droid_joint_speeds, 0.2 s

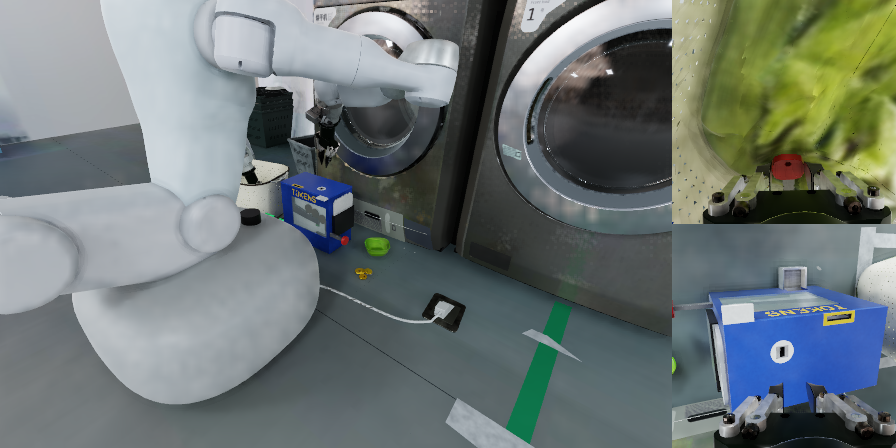R joints 17 51 -63 111 -32 9 -60, 434 9 348, 24 33 -91, 0 94 34, 21. L joints -12 -43 116 -60 101 4 -20, 448 394 57, 21 -26 -94, 78 63 0, 29. Camera -395 -740 728, 67 56 -49, 64 -77 0

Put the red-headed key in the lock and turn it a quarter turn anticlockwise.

[0.00, 0.00, 0.00, 0.00, 0.00, 0.00, 0.00, 0.77, 0.00, -0.01, 0.00, 0.01, 0.00, 0.00, -0.02, 1.00]
